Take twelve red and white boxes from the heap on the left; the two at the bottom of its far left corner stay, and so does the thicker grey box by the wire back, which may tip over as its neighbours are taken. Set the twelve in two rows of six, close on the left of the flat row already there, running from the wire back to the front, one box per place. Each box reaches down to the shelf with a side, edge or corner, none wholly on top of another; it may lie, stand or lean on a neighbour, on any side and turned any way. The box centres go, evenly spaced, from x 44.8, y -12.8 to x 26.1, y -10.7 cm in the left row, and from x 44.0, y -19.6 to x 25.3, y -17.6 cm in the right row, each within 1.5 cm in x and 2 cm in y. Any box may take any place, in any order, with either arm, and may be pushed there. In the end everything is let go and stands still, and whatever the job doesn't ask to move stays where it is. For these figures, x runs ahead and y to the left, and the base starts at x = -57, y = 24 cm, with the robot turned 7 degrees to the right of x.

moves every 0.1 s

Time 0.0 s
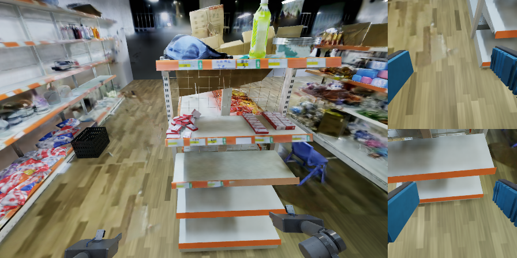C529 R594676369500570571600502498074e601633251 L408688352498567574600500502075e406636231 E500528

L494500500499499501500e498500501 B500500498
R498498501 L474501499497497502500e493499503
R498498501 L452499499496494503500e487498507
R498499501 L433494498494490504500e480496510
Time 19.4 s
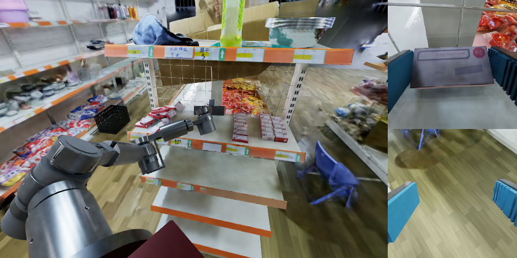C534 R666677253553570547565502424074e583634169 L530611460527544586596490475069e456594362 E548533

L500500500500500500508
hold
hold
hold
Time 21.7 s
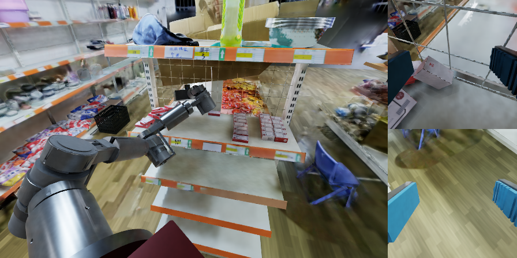C534 R666677253553570547565502424074e583634169 L484593464473548584595502530074e463588363 E548533

L410505476488465506500e522488496
L429509465487470506500e519489496
L453508465489478505500e515491496
L475505477492488502500e510494497
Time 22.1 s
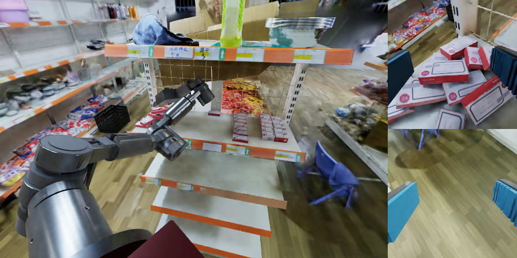C534 R666677253553570547565502424074e583634169 L457597451441557557576517563074e470584362 E548533

L492502492497496500500e504497499
L499501498
hold
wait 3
L498504501
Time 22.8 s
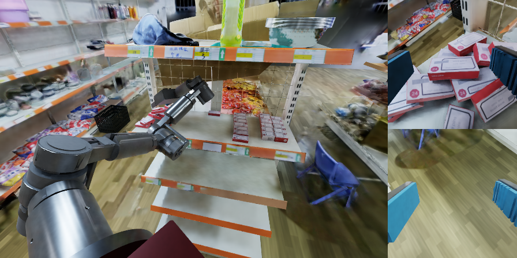C534 R666677253553570547565502424074e583634169 L456597449439558555575518564074e471583361 E548533

L496508503
L496509503
L496508503
L496509503
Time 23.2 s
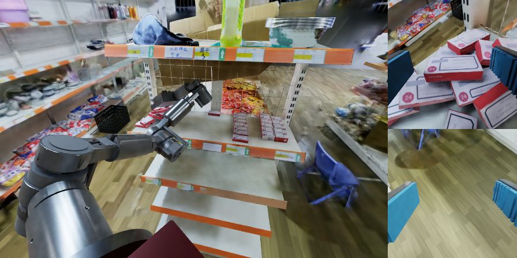C534 R666677253553570547565502424074e583634169 L454601451439558555575518564074e470585361 E548533

L497509503
L497509503
L496509503
L497507503
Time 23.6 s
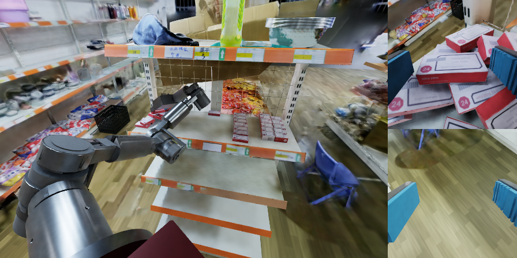C534 R666677253553570547565502424074e583634169 L453604452440558555575518564074e468587361 E548533

L498506502
L499503501500500501490
L500501500500500501490
hold
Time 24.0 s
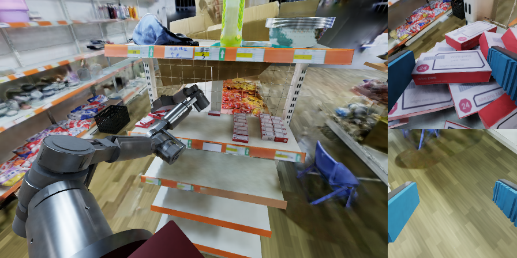C534 R666677253553570547565502424074e583634169 L452606452439558554575518564067e468588361 E548533

hold
hold
L500499500500500500490
L500500500
L500500500500500500493
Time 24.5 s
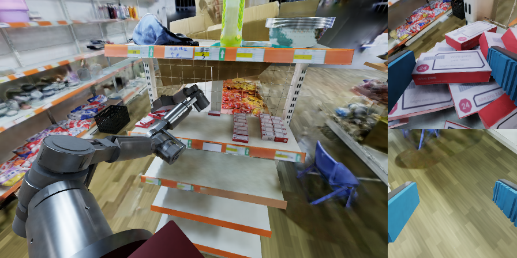C534 R666677253553570547565502424074e583634169 L452606452439558554575518564066e468588361 E548533

L500500500500500500493
L500500500500500500493
L501496499
L502493498
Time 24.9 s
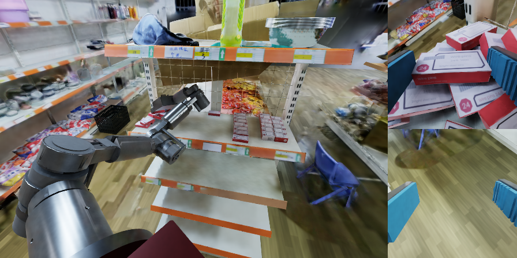C534 R666677253553570547565502424074e583634169 L452605452439558554574518564067e468587361 E548533

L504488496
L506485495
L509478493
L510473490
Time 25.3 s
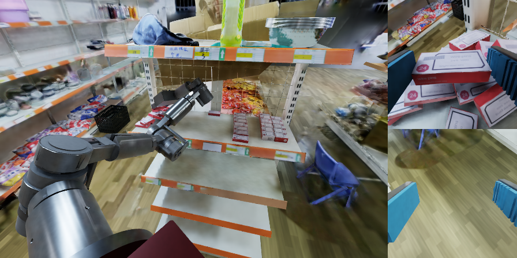C534 R666677253553570547565502424074e583634169 L455597449439558554574519564065e470584361 E548533

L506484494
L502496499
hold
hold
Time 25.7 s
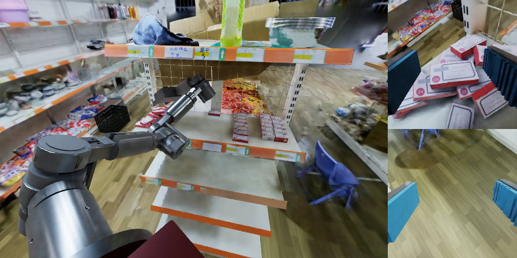C534 R666677253553570547565502424074e583634169 L456594448439557555574518564060e472582362 E548533

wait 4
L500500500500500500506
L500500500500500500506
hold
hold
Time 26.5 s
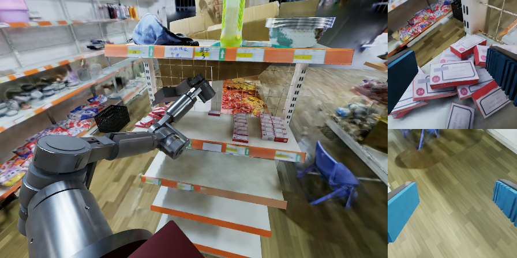C534 R666677253553570547565502424074e583634169 L456594448439557555574518564065e472582361 E548533

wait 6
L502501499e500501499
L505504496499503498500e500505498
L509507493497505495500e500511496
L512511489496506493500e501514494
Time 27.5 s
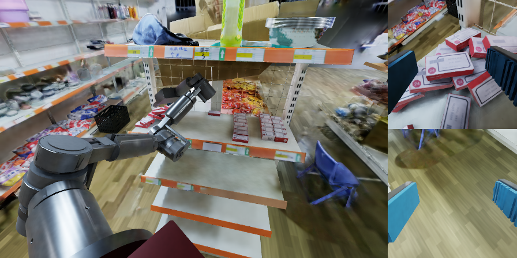C534 R666677253553570547565502424074e583634169 L460596446445562556579516560065e472585360 E548533

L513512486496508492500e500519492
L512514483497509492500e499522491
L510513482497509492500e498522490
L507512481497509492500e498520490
